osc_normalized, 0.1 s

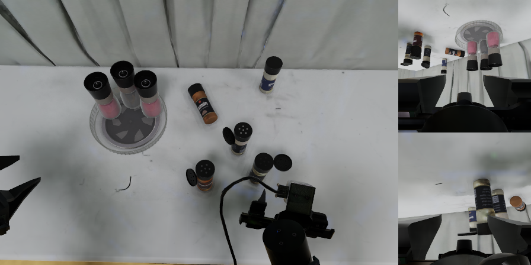R 307 -160 88, 82 -8 -56, 14 99 8, 69. L 304 305 232, 64 -53 -56, 63 77 -1, 59. Camera 149 1 719, 44 2 -90, 3 -100 -1

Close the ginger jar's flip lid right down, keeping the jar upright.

[0.032, 0.035, -0.007, -0.026, -0.030, 0.036, -0.65, -0.031, 0.007, 0.023, 0.003, 0.001, 0.006, -0.43]
